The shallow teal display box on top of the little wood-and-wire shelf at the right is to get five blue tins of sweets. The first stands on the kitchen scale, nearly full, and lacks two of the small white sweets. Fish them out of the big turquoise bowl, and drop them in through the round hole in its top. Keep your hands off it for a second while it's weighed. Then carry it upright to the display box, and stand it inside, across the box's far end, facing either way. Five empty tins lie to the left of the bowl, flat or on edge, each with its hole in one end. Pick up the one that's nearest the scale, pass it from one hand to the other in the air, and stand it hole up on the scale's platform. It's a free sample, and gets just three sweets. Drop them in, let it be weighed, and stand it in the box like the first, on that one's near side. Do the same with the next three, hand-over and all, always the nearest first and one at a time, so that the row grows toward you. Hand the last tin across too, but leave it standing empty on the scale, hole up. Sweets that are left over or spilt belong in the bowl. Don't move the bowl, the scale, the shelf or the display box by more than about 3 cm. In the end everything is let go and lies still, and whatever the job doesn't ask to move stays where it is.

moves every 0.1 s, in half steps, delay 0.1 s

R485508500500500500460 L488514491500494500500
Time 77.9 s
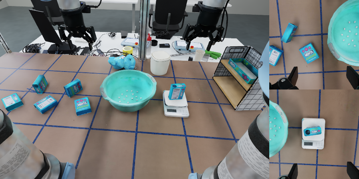C543 R569582401497600500600503499088 L441587406501600505599500488088

R471514499500498500460 L477528484498488499500
R430548498500496500460 L443570458498470499500
R393580498501494498460 L414606436496454501500
R348630497501492498460 L383652411494438500500
R313670496501490498467 L360686395492426500500
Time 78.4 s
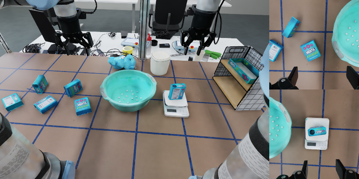C543 R560589401497600500600503500048 L433596401500600504600500501088

R289700494501488496472 L366706396492428500500
R275720492501486496474 L377716403494434498500
R271728489501486496490 L410698426496452499500
R271734489501486496500 L437676448498466499500
R290734488501488498500 L463632467498480499500
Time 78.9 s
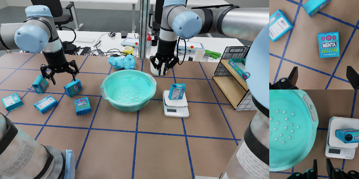C543 R527620400499600500600501507021 L416627388500600500594500534088

R310734489501490498500 L480594482498488499500
R354712490501492498500 L490558491
R392692492501494498500 L495534497
R433648495 L498518499
R462610496 L498508499
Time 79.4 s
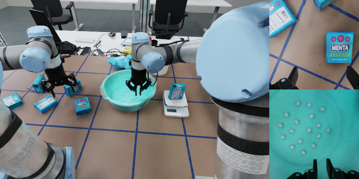C543 R504652399500600500599500512021 L413638385500600500592500538088

R480570497 L498504499
R490542497
R496522499
R498512499
R500504500
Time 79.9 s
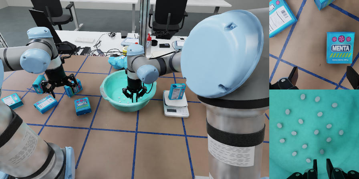C543 R501660399500600500599500512021 L413638385500600499592500539088

hold
hold
hold
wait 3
R499496502
R499496502
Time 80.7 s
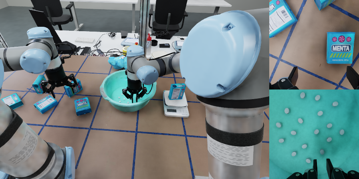C543 R501661399500600500599500512021 L413638385500600499592500539088

hold
hold
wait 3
R502506509
R504508518
R503520519
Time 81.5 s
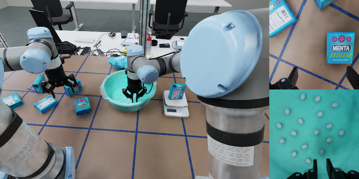C543 R501660399500600500599500512021 L413638385500600499592500539088

R503530519
R503542513
R502548509
R501548504
R502544501
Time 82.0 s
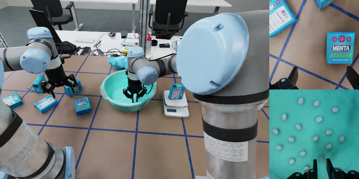C543 R502664402500600501599500512021 L413638385500600499592500539088

R501536498
R501526496
R501516496498500499479
R501508496498500499479
R501504496498500499479
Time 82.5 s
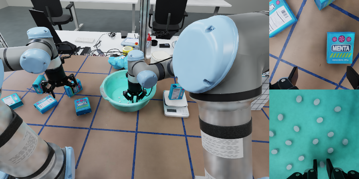C543 R502668402500600501599500512020 L413638385500600499592500539088

R501504496498500499481
R501504496498500499493
R501504496500500500493
R501504498500500500493
R501504498
R501504498
hold
R501488498
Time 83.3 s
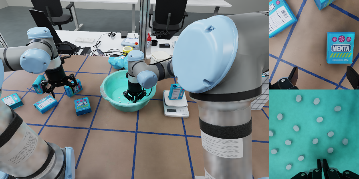C543 R502668402500600501599500512008 L413638385500600499592500539088

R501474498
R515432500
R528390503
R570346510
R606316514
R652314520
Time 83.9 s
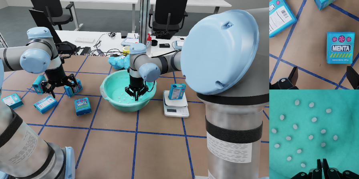C543 R506657402500600500599500512008 L413638385500600499592500539088

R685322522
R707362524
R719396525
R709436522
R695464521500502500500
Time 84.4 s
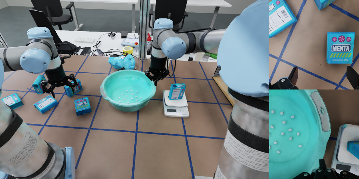C543 R533633406500600500599500512000 L413638385500600499592500539088

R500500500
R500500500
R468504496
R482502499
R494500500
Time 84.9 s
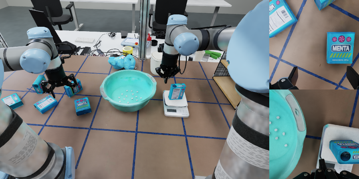C543 R542631407500600500599500511000 L413638385500600499592500539088

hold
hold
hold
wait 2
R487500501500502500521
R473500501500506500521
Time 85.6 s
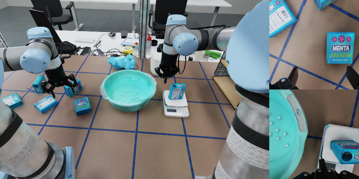C543 R542631407500600500599500511000 L413638385500600499592500539088

R431506502500518500521
R394512503500528500520
R351546502500540500500
R321576502498548499500
R323622505500548500500
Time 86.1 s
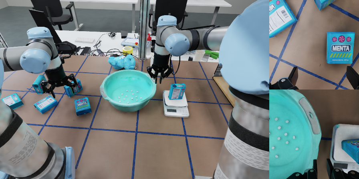C543 R530633408500600500600500501021 L413638385500600499592500539088

R334656503500544500500
R371662501500534500500
R407656500500524500500
R442620499500516500500
R469588498500510500500
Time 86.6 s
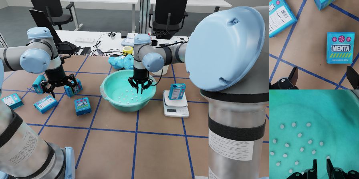C543 R507656409500600500598500479021 L413638385500600499592500539088

R486556496
R495532497
R499516498
R501508498
R501504498
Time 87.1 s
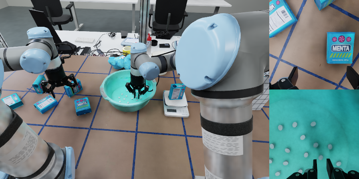C543 R505662409500600501597500477021 L413638385500600499592500539088

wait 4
R499502502
R501506504
R501516504
R499526504
R499532504
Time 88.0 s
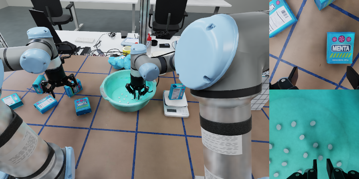C543 R505664409500600500597500477021 L413638385500600499592500539088

R499536502
R501530502
R502524501
R502512501500500500479
R502504501500500500479
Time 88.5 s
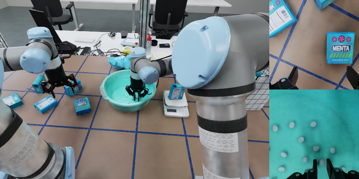C543 R505668409500600500597500477021 L413638385500600499592500539088

R501500502500500500479
R499500502500500500480
R499500502500500500494
R499500502500500500494
R499484502500500500494
R499470502
R504428501
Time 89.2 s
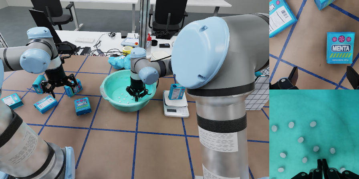C543 R505668409500600500597499477006 L413638385500600499592500539088

R508388502500498500494
R535348501500492500494
R564320502500488500494
R614324501502478501494
R653338499502470501494
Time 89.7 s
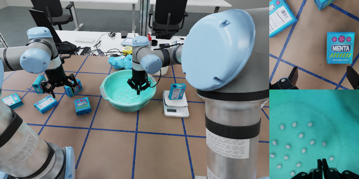C543 R509652409501600499598499479006 L413638385500600499592500539088

R689378498502464501494
R710416496500460500494
R712450496500460500494
R706472497500460500494
R673486496500466500494
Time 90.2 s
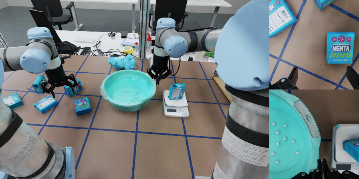C543 R539634409500600500600500500006 L413638385500600499592500539088

R640492496500472500494
R596506497500482500494
R561516497500488500494
R533518499500494500494
R516516500
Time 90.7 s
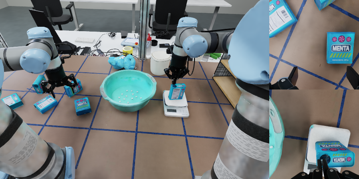C543 R556635409500600500599500511006 L413638385500600499592500539088

R508512500
R504508499
R502506499
hold
hold
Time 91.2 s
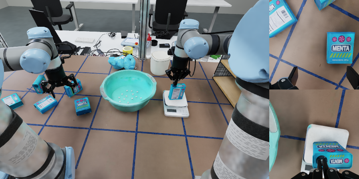C543 R557636409500600500599500512006 L413638385500600499592500539088

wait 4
R501500496
R503500495
R503500495
R503498495
R501496498
R501496498
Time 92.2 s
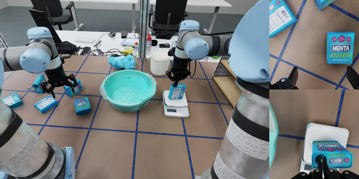C543 R557637408501600499599500512006 L413638385500600499592500539088

R500496500502500501515
R500496500502500501515
R500488500502500501515
R500480500500500500515
R485478502500502500500
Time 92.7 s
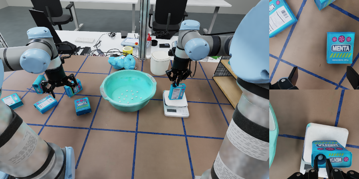C543 R557636408500600500599500512021 L413638385500600499592500539088

R470478502499504502500
R428482506500512500500
R390488508500518500500
R346494511500526500500
R313500512500532500500
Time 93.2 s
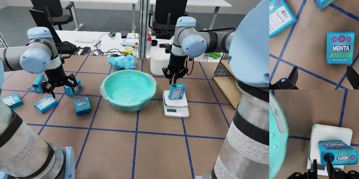C543 R548633409500600500600500506021 L413638385500600499592500539088

R289514514500536500500
R275526515500538500500
R277564513498538499500
R286598511498536499500
R319634510498530499500
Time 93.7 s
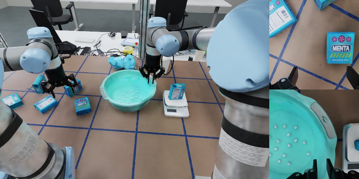C543 R517637411500600500599500487021 L413638385500600499592500539088

R351658508500524500500
R397650506500516500500
R433634503500510500500
R463598500500506500500
R480566499
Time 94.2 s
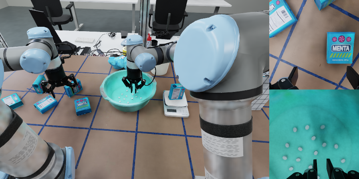C543 R499657412500600500597500478021 L413638385500600499592500539088

R490542497
R494524498
R497514497
R499510498
R499506498
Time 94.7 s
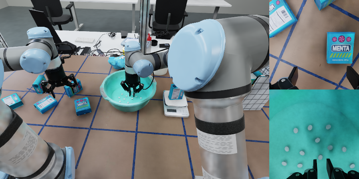C543 R498662412500600500597500477021 L413638385500600499592500539088

hold
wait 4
R501502502
R501506504
R500516506
R500528506
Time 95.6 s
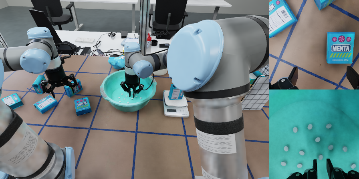C543 R498663412500600500597500477021 L413638385500600499592500539088

R500532506
R501536504
R501530502
R502524501
R502512501500500500479
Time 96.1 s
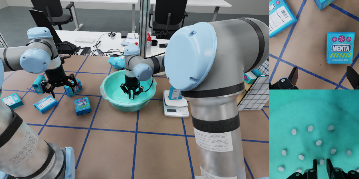C543 R497667412500600500597500477021 L413638385500600499592500539088

R502504501500500500479
R502500501500500500479
hold
R502498501500500500493
R502500501500500500493
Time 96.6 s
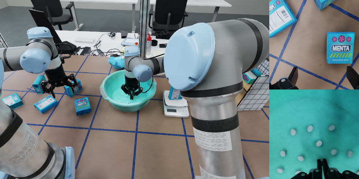C543 R498668412500600500597500477007 L413638385500600499592500539088

R502484501500500500493
R502470501
R515428500500498500493
R527388501502496501493
R569348498502488501493
R607322495502482501493
R651328491500474500493
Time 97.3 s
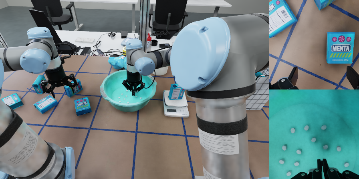C543 R503654412500600500598500480007 L413638385500600499592500539088

R688344486500468500493
R709382483500466500493
R722418482500462500493
R718450483500464500493
R709472483500464500493
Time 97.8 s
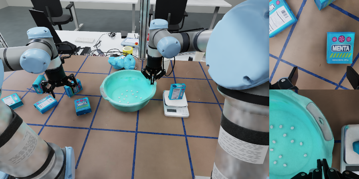C543 R532635411500600500600500497007 L413638385500600499592500539088

R675486487500470500493
R644494488500476500493
R598506491502484501493
R562516494502490501493
R534518497
